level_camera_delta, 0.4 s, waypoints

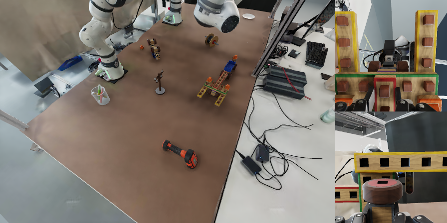R 243 232 940, 1 -9 100, 99 14 1, 32. L 237 225 1024, -1 9 -100, 14 -99 -9, 31. Camera 765, -1 83 56, 100 2 0

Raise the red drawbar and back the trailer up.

R500501503500500500468 L499498509500500500469
